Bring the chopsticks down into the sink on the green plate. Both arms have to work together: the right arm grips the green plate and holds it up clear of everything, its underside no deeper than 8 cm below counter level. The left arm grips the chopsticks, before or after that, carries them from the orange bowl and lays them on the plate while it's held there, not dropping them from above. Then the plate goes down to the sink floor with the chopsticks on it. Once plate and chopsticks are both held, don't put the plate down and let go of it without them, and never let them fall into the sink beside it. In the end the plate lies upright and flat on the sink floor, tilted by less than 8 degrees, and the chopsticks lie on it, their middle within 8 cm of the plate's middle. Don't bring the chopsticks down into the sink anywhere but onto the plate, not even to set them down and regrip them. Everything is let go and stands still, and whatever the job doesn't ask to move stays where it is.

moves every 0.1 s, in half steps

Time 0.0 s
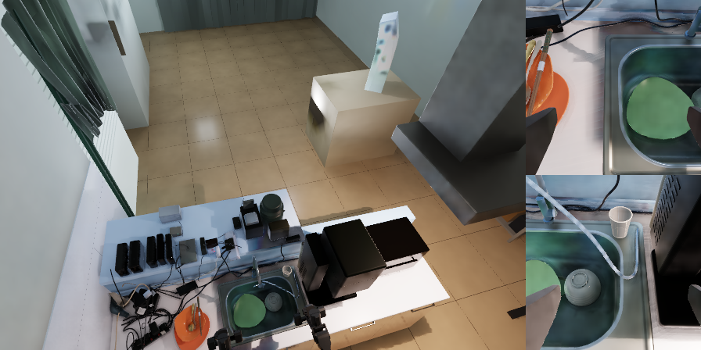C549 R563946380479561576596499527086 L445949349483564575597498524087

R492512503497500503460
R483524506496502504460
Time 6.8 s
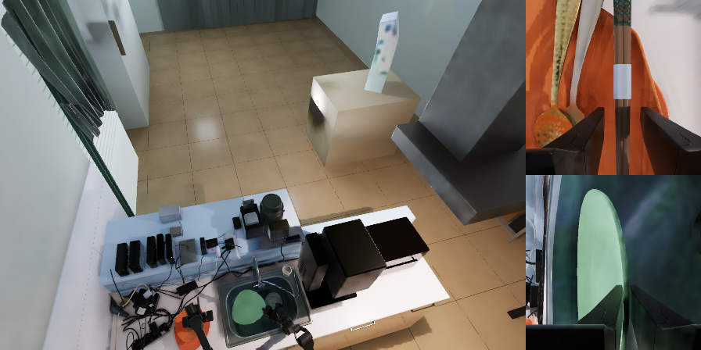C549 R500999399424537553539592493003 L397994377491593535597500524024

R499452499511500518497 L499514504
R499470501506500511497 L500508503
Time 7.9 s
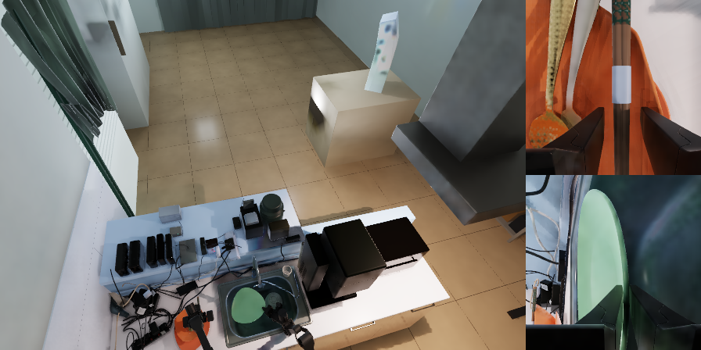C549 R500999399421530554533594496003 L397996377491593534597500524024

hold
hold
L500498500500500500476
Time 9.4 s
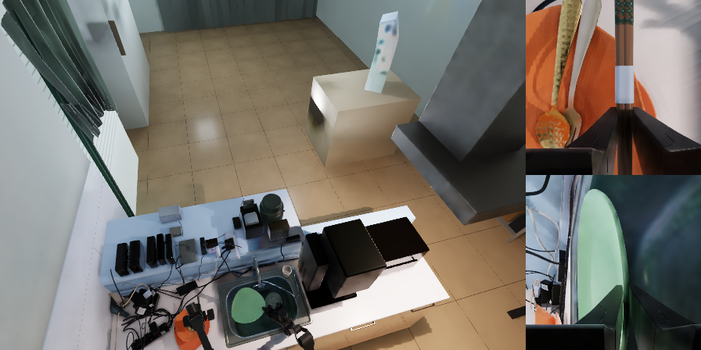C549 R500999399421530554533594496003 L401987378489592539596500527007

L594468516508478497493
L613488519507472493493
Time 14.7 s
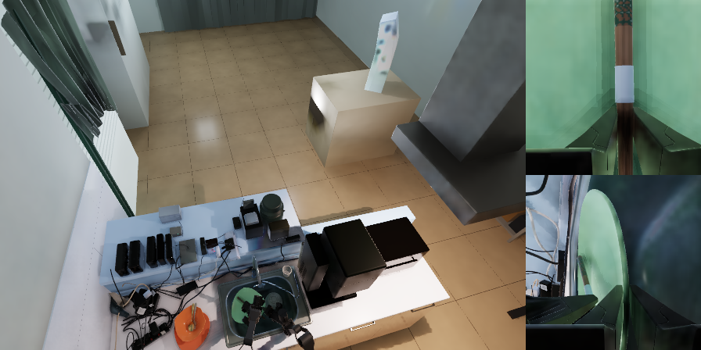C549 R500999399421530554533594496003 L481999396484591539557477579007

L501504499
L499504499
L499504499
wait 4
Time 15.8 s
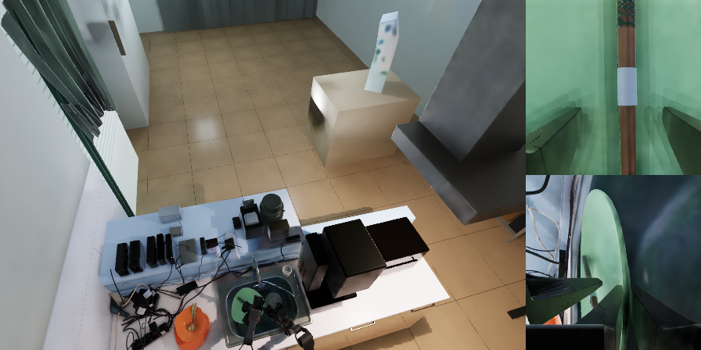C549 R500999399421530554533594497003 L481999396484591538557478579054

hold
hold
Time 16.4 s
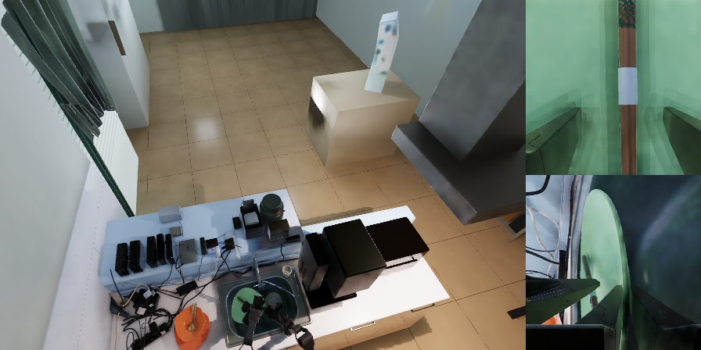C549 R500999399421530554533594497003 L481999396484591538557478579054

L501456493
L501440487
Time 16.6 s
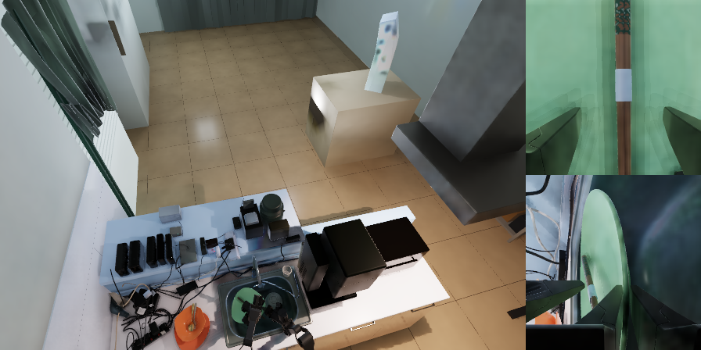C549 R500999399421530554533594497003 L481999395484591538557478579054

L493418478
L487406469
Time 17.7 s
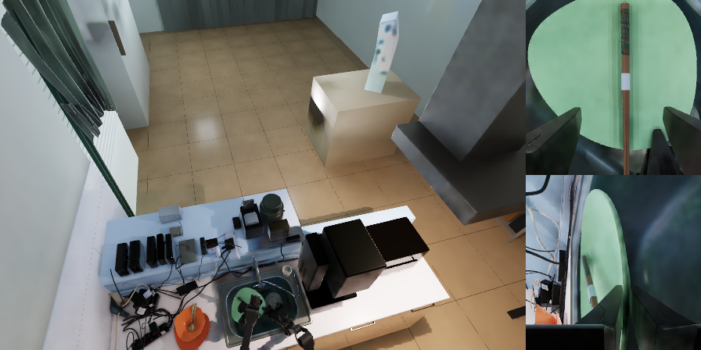C549 R500999399421530554533594496003 L478990387484591538557477579054

R497514503497500494497
R496532504493498493497
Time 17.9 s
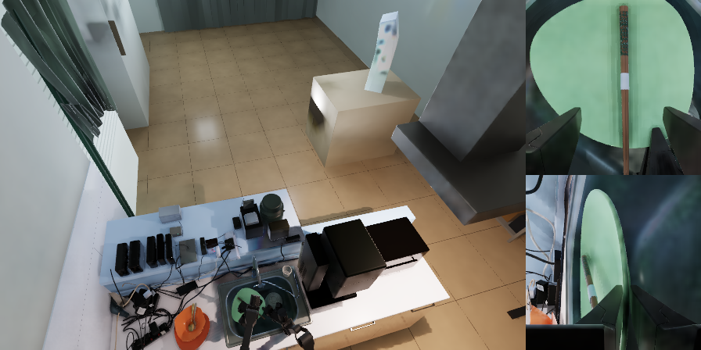C549 R500999400422532554535593495003 L478990387484591538557477579054

R496544507491498489497
R495554506487498485497
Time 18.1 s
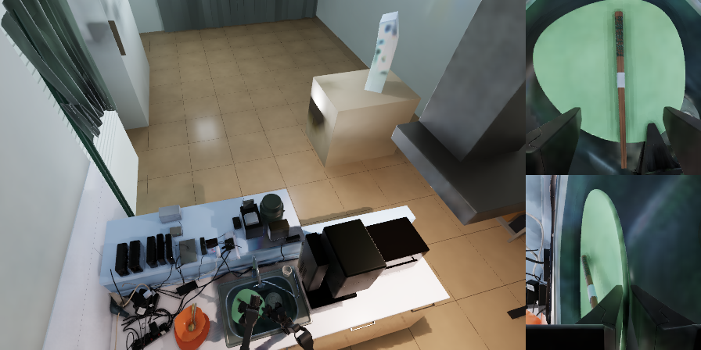C549 R499999400423537551539592492003 L478990387484591538557477579054

R493560507485496484497
R495560509486496482497
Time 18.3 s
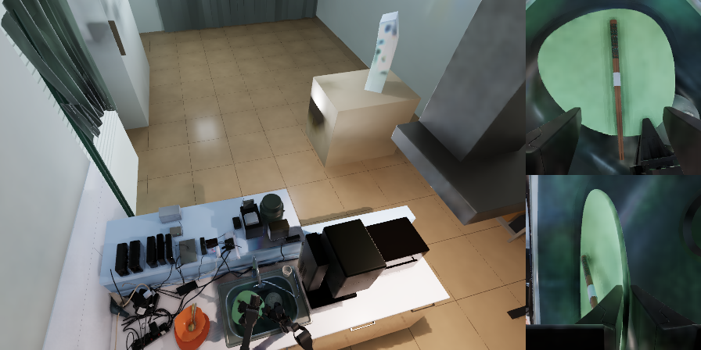C549 R498999401425545548544589487003 L478990387484591538557477579054

R496562507486496482497
R503560503491494481497
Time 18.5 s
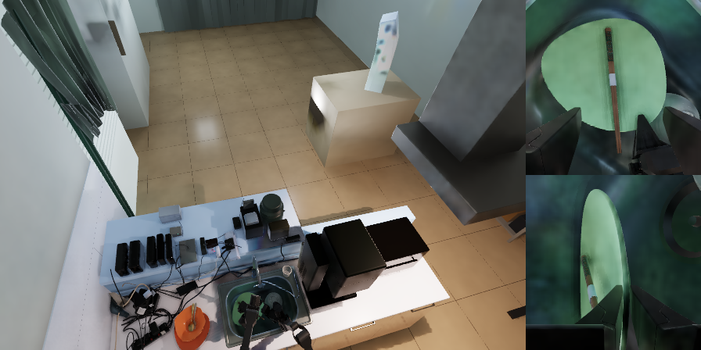C549 R498999401427551545550585485003 L478990387484591538557477579054

R509562502492494479497
R515556498493494475497
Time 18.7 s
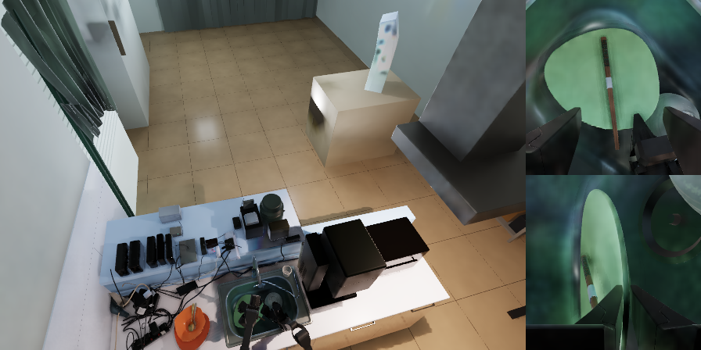C549 R499999401430558542557581484003 L478990387484591538557477579054

R520552493496496472497
R518548492499498472497
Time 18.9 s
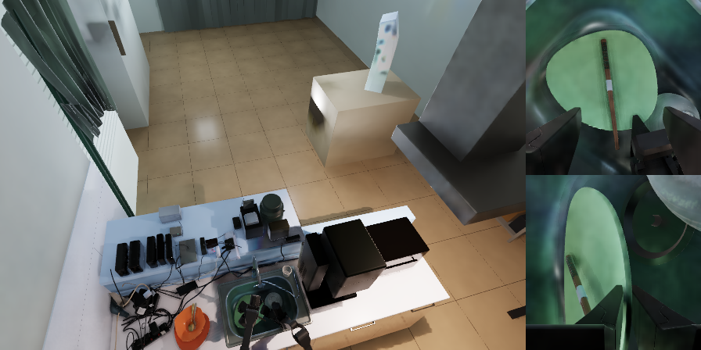C549 R501999401434564541564576485003 L478990387484591538557477579054

R519552491500500470497
R518550492499500472500
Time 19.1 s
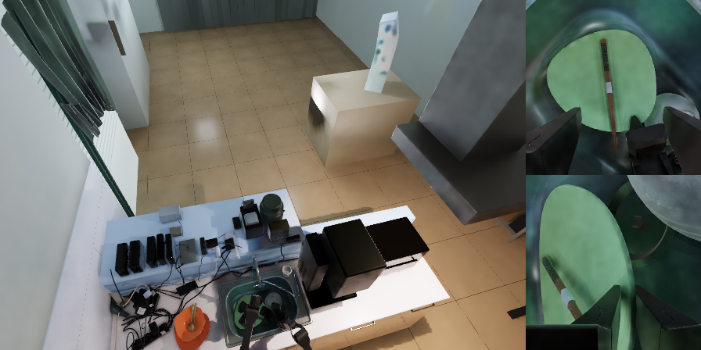C549 R502999400440569541570569486006 L478990387484591538557477579054

R514546491498500476494
R510536492498500482493
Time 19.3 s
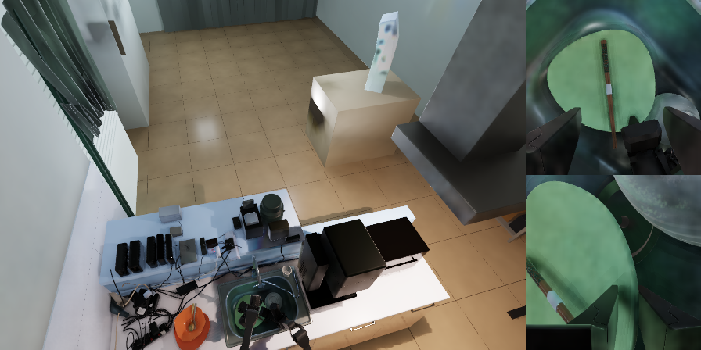C549 R503999400445573541575565486009 L478990387484591538557477579054

R507530493498500487492
R507522493497500492491
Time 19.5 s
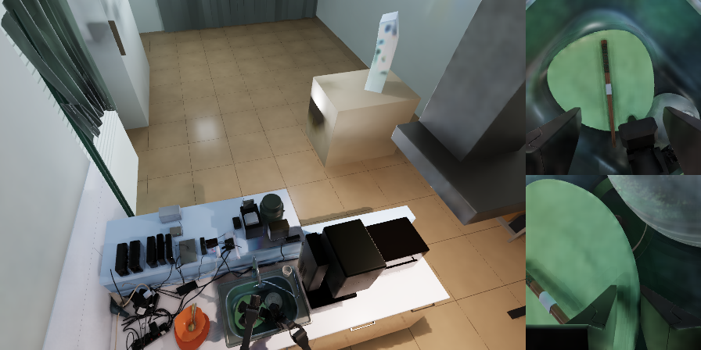C549 R503999400447574541577563486010 L478990387484591538557477579054

R507516493497500494490
R505512494
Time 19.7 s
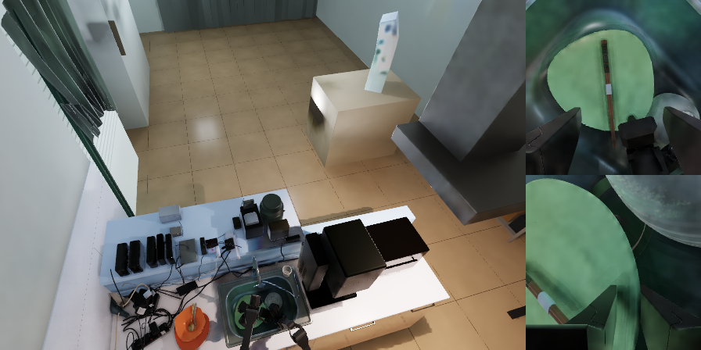C549 R503999400447575541577562486010 L478990387484591538557477579054

R505512494
R507512493
R507512493
R507514493
R507514493
R505510494
R505510494499500499528
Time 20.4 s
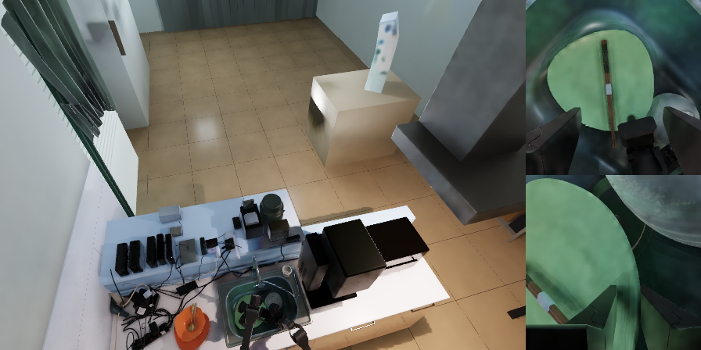C549 R503999400448575541577562486012 L478990387484591538557477579054

R505510494499500499528
R505512494498500496524
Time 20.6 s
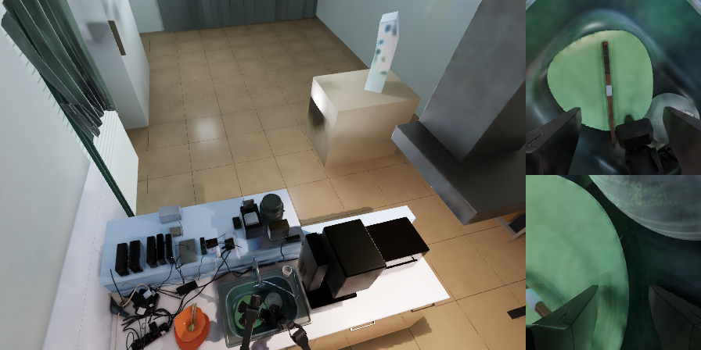C549 R504999399449577540579560485036 L478990387484591538557477579054

R497496503
hold
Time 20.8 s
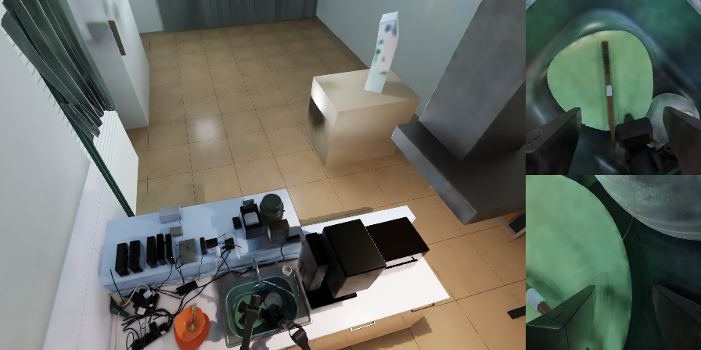C549 R504999399450577540579560485038 L478990387484591538557477579054

hold
hold
R501486499
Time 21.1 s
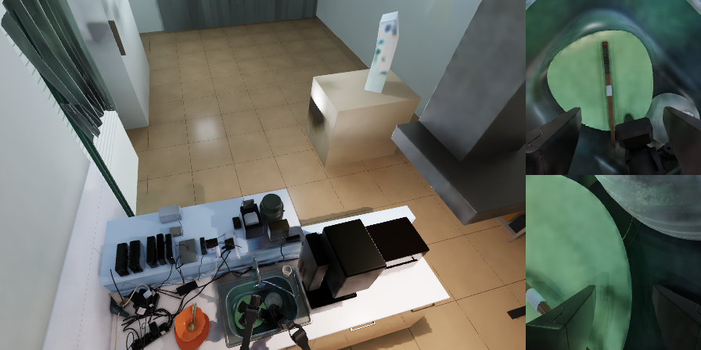C549 R504999399450577540579560485038 L478990387484591538557477579054

R504478496
R506468497
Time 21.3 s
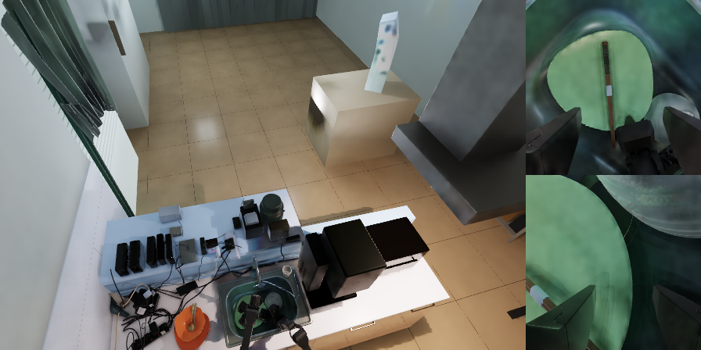C549 R505999398450577540579559485038 L478990387484591538557477579054

R506462497
R511446497
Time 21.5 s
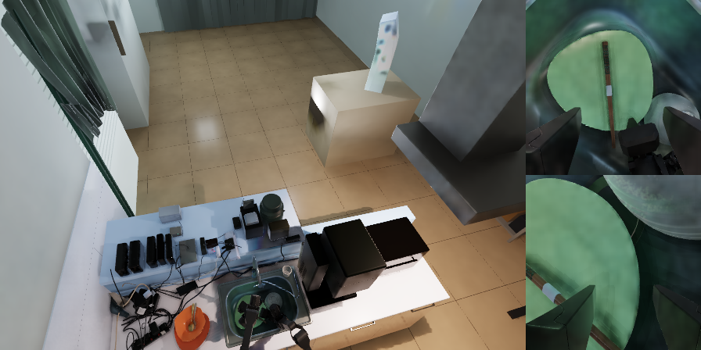C549 R506999398450577540579559485038 L478990387484591538557477579054

R513430498500502500500
R520406502501506501500
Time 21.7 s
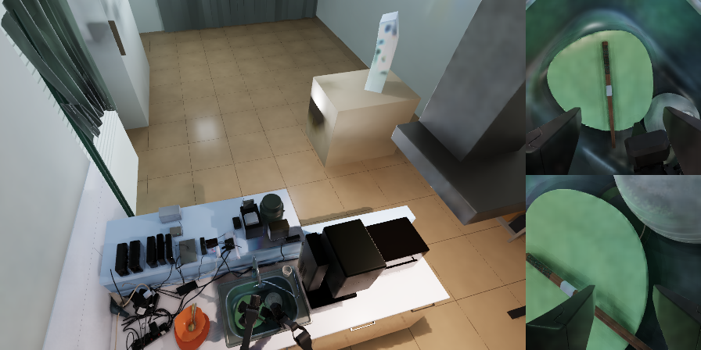C549 R507999398450577540579559484038 L478990387484591538557477579054

R526392502500508500500
R527386503500510500500
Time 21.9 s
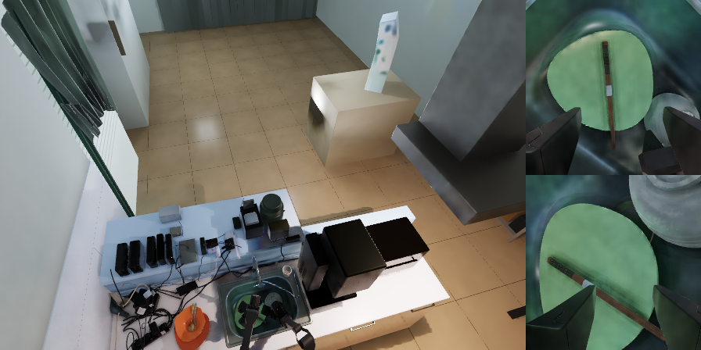C549 R510999398451577542579559482038 L478990387484591538557477579054

R530386506500512500500
R527398506501510501500
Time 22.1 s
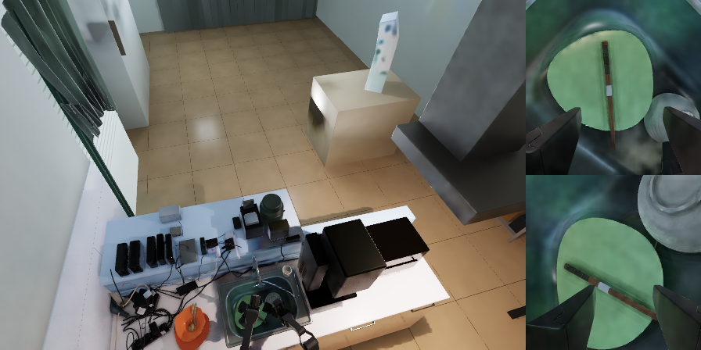C549 R512999399453577543578559479038 L478990387484591538557477579054

R522410506501508501500
R516436504500506500500
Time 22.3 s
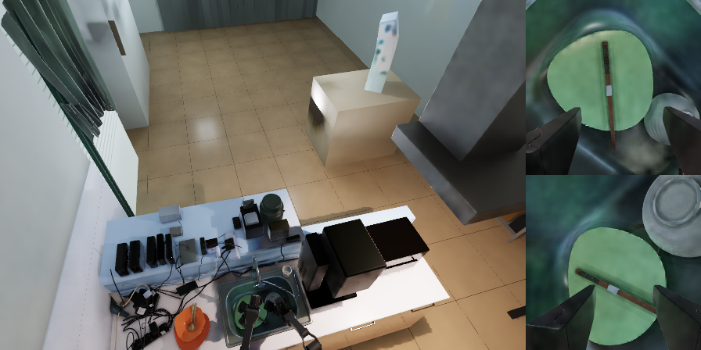C549 R514999399454577545577559477038 L478990387484591538557477579054

R509454502
R506480503
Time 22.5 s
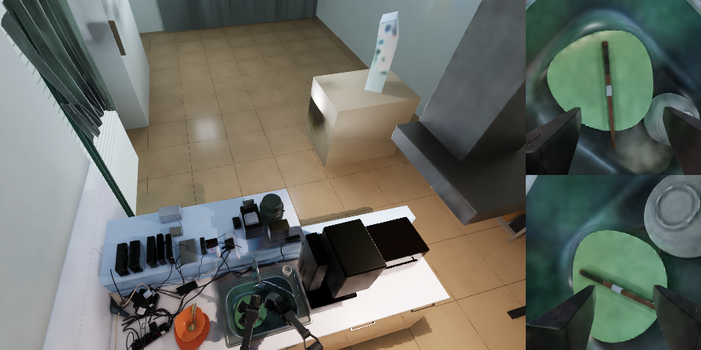C549 R515999400455577545577559476038 L478990387484591538557477579054

R501492501
R500496503
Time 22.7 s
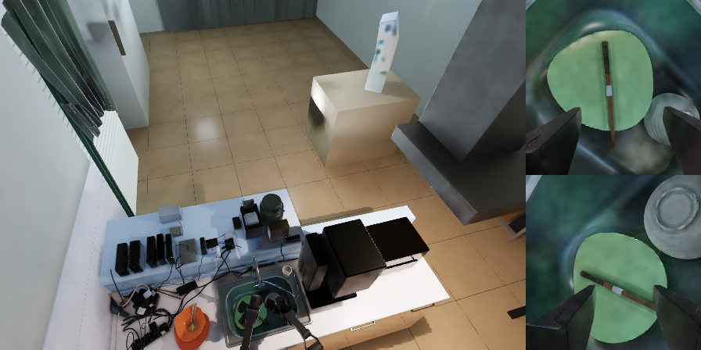C549 R516999400455577545577559476038 L478990387484591538557477579054

hold
R499496501
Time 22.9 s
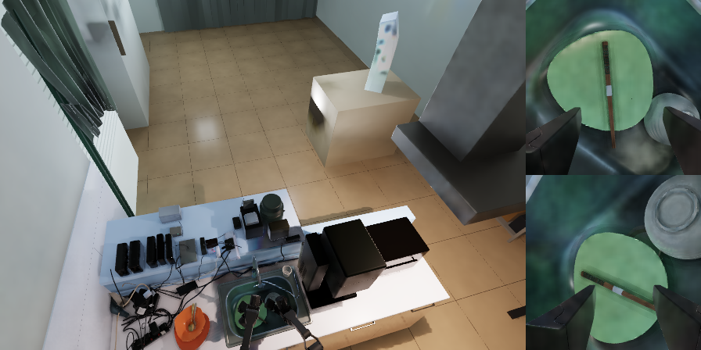C549 R516999400455577545577559476038 L478990387484591538557477579054

hold
hold
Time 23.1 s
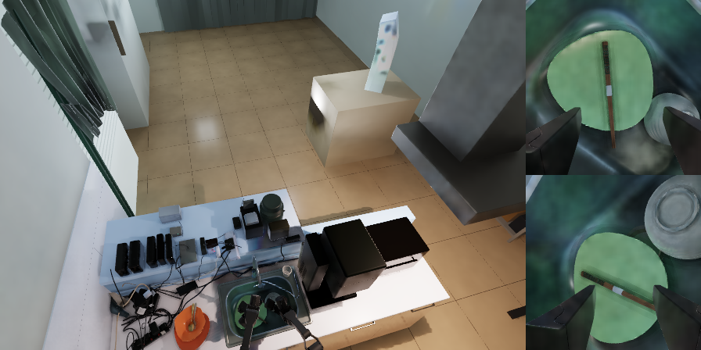C549 R516999400455577545577559476038 L478990387484591538557477579054

hold
hold
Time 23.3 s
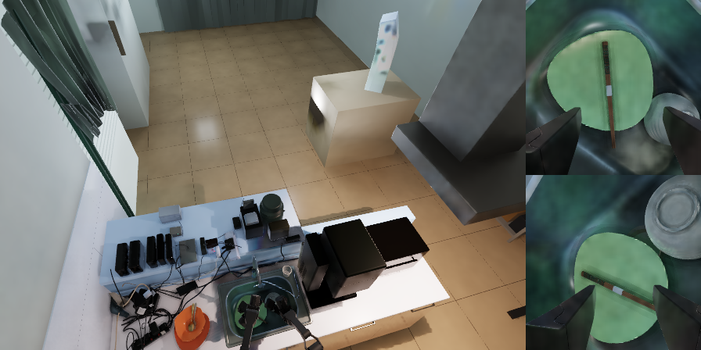C549 R515999400455577545577559476038 L478990387484591538557477579054

hold
hold
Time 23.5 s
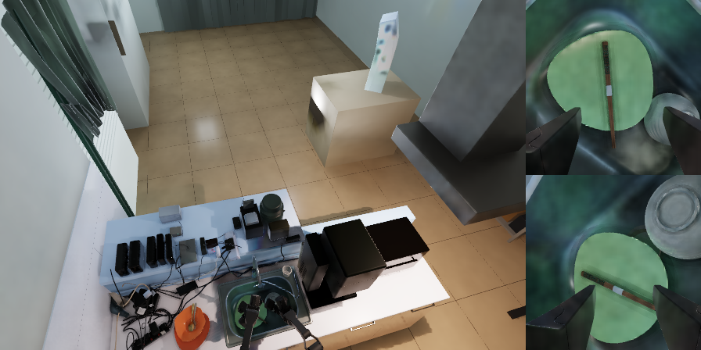C549 R515999400455577545577559476038 L478990387484591538557477579054

hold
hold
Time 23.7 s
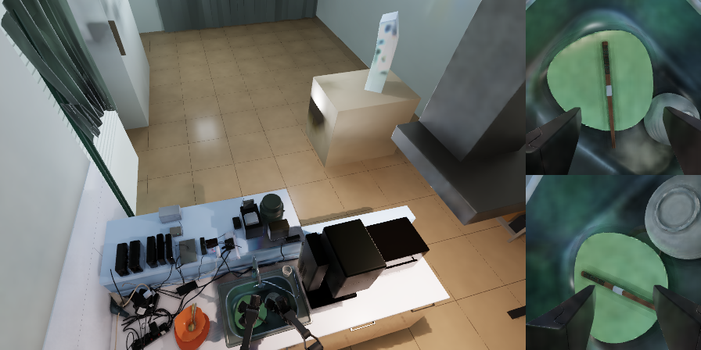C549 R515999400455577545577559476038 L478990387484591538557477579054

hold
hold
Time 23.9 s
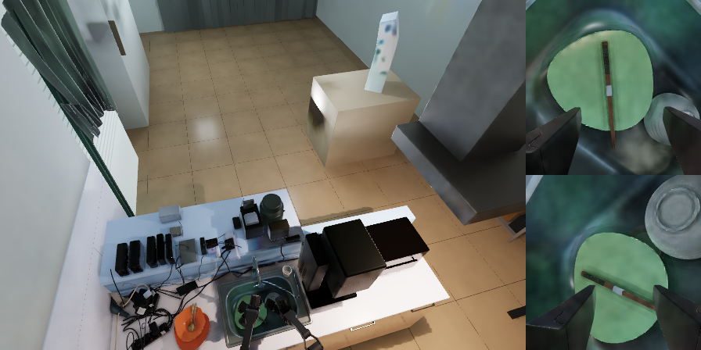C549 R515999400455577545577559476038 L478990387484591538557477579054

done
